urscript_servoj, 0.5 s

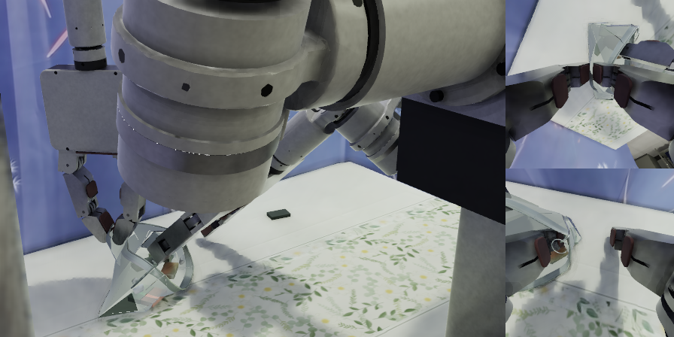R joints -27 109 146 77 20 -74 -69, 587 108 27, 69 17 -70, 24 -97 0, 101. L joints 163 -111 -73 -40 154 70 45, 574 241 77, -3 -3 -100, -79 -62 4, 18. Camera -342 628 582, 75 -55 -37, -59 -81 0
servoj([-0.4766, 1.8938, 2.5491, 1.3453, 0.3502, -1.2999, -1.1959]) # right
rq_move(0) # right
servoj([2.8499, -1.9324, -1.2725, -0.7008, 2.6860, 1.2274, 0.7864]) # left
rq_move(210) # left

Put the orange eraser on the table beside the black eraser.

servoj([-0.4938, 1.9750, 2.6075, 1.2667, 0.4631, -1.3809, -1.1915]) # right
servoj([2.8570, -1.9314, -1.2676, -0.6879, 2.6906, 1.2357, 0.7833]) # left
rq_move(209) # left
